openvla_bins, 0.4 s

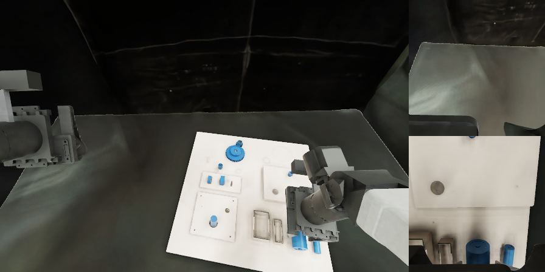R 228 239 462, 5 51 86, 98 12 -13, 46. L -290 35 405, -4 -13 99, 100 -5 4, 74. Camera 546, -2 -63 -78

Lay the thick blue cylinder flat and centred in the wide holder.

128 128 128 128 128 128 1 128 128 128 128 128 128 255
